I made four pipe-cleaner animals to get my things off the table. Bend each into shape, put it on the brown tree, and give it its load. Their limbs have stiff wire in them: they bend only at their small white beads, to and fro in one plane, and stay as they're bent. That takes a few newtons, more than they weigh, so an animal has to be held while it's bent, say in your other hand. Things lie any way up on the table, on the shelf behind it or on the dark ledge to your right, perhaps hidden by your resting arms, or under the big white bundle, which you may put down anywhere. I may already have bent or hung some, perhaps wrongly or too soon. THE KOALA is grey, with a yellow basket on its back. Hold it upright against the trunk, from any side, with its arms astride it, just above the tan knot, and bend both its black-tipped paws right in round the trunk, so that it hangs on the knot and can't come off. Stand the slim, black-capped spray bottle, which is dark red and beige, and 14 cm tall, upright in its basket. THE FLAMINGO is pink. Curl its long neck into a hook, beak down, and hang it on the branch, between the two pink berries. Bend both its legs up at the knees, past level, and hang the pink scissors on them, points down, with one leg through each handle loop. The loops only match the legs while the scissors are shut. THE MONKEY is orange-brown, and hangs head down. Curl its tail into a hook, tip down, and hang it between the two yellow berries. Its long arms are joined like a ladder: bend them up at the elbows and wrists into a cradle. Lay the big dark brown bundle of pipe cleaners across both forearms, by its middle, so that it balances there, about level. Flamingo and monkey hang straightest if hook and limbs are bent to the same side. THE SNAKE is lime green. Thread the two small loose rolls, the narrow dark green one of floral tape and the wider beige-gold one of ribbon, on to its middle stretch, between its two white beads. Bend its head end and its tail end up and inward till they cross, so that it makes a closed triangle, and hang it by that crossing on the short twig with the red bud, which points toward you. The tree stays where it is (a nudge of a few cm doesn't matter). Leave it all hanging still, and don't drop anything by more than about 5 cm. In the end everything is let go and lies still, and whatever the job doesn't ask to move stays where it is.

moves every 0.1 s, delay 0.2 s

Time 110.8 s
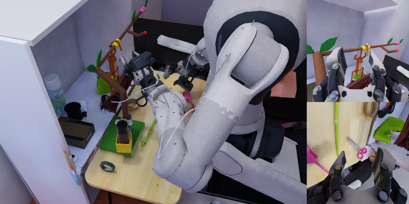C544 R520711506434575506425434506061e619635549 L477640458441462571580487559051e517635338

R530514505500496484500
R528515505500497485500
R524513506500497486500
R518511506500498489500
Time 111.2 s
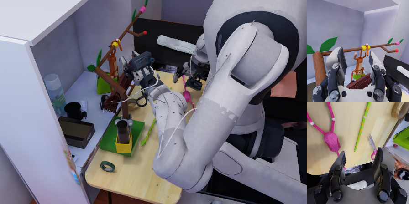C544 R533718508454589502411454502061e618630552 L477640458441462571580487559051e517635338

R512508506500499492500
R511508504500499494500
R508506504500499495500
R508506503500499496500
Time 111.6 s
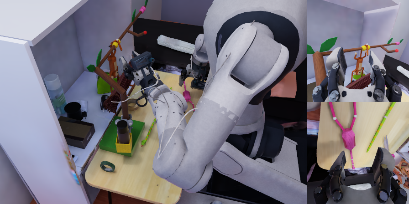C544 R541723509468595500405468499061e618629553 L477640458441462571580487559051e517635338

R506504502500499497500
R507504502500499497500
R506504502500499497500
R506504502500499496500
